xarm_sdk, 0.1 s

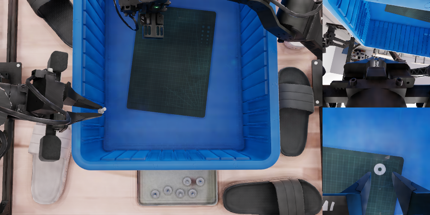R 187 43 45, 1 22 -98, 100 1 1, 31. L -88 127 293, -9 -87 -48, 98 0 -17, 9. Camera -118 -7 861, 6 2 -100, 0 -100 -2
right.set_servo_cartesian([187.1, 43.4, 45.1, 179.5, -12.8, 90.7])
right.set_gripper_position(328)
left.set_servo_cartesian([-87.9, 126.6, 292.8, -160.0, 59.3, 107.2])
left.set_gripper_position(101)

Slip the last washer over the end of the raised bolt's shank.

right.set_servo_cartesian([189.1, 43.8, 43.1, 179.7, -12.8, 90.8])
right.set_gripper_position(340)
left.set_servo_cartesian([-87.9, 126.6, 292.7, -160.1, 59.2, 107.2])
left.set_gripper_position(0)
